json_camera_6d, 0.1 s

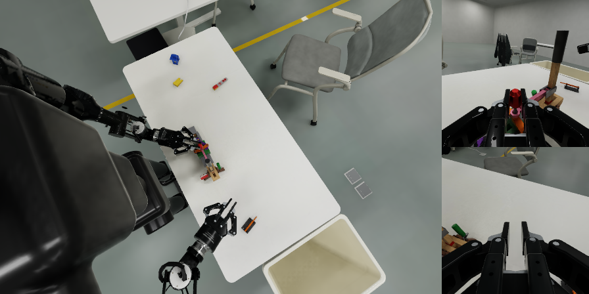R 38 201 626, 57 -59 57, 79 58 -19, 17. L -96 -7 745, 97 24 -2, -23 91 -34, 18. Camera 846, 0 -23 -97
{"right": {"position": [0.038, 0.201, 0.626], "rotation": [0.222, -0.562, -0.796, 0.793, 0.580, -0.188], "gripper": 0.017}, "left": {"position": [-0.096, -0.007, 0.745], "rotation": [0.060, -0.333, -0.941, -0.229, 0.913, -0.337], "gripper": 0.018}}

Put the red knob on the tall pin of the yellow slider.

{"right": {"position": [0.038, 0.201, 0.625], "rotation": [0.223, -0.562, -0.796, 0.793, 0.580, -0.188], "gripper": 0.017}, "left": {"position": [-0.095, -0.006, 0.748], "rotation": [0.055, -0.329, -0.943, -0.223, 0.916, -0.333], "gripper": 0.004}}
